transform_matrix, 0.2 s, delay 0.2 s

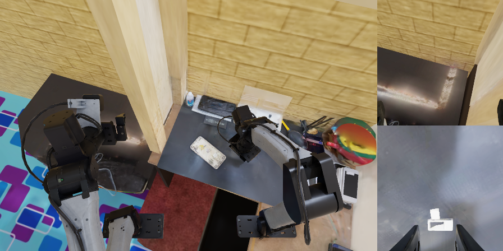R 260 -161 19, 1 0 -100, -76 -65 0, 32. L 274 271 299, 83 -1 -55, 0 -100 1, 98. Camera -12 33 868, 42 1 -91, 0 -100 -1
right matrix: 0.646 -0.764 0.006 0.260 -0.764 -0.646 -0.005 -0.161 0.007 -0.001 -1.000 0.019; gripper: 0.032
left matrix: 0.553 0.000 0.833 0.274 0.012 -1.000 -0.008 0.271 0.833 0.015 -0.553 0.299; gripper: 0.098

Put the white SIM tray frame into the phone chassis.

right matrix: 0.646 -0.763 -0.017 0.258 -0.763 -0.645 -0.029 -0.164 0.011 0.032 -0.999 0.012
left matrix: 0.552 0.000 0.834 0.274 0.012 -1.000 -0.008 0.271 0.834 0.014 -0.552 0.299
